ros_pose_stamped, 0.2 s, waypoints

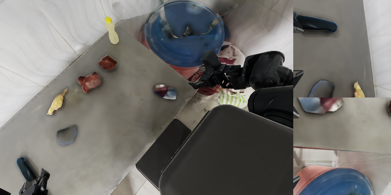R 208 -344 72, 59 5 -81, 9 -100 1, 92. L 415 438 99, 67 -10 -74, -15 -99 0, 64. Camera 192 28 763, 17 -19 -97, -75 -67 0
right_pose: {position: {x: 0.2084, y: -0.3435, z: 0.0716}, orientation: {x: -0.949, y: -0.043, z: -0.312, w: 0.011}}
right_gripper: {position: 0.0919}
left_pose: {position: {x: 0.4147, y: 0.4377, z: 0.0991}, orientation: {x: 0.930, y: -0.071, z: 0.360, w: 0.026}}
left_gripper: {position: 0.0639}

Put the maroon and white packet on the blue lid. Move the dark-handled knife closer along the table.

right_pose: {position: {x: 0.2135, y: -0.3076, z: 0.0734}, orientation: {x: -0.945, y: -0.097, z: -0.311, w: 0.029}}
right_gripper: {position: 0.0917}
left_pose: {position: {x: 0.4225, y: 0.4618, z: 0.0938}, orientation: {x: 0.941, y: -0.067, z: 0.331, w: 0.022}}
left_gripper: {position: 0.0638}
